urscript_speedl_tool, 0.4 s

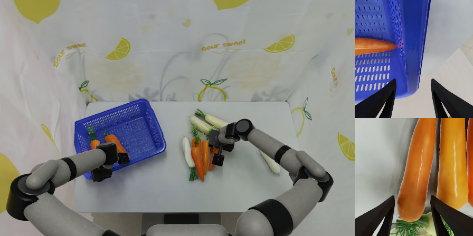R 184 1156 360, 2 100 0, -97 2 25, 50. L -305 1084 222, -29 93 -23, 39 -10 -91, 48. Camera 1194, 0 92 39, 100 0 0

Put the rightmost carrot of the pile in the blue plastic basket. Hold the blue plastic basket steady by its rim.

speedl(in_tool([-0.001, -0.005, 0.027, 0.00, 0.01, -0.01]), a=5) # right
rq_move(195) # right
speedl(in_tool([0.000, 0.001, 0.026, -0.02, -0.01, 0.00]), a=5) # left
rq_move(225) # left
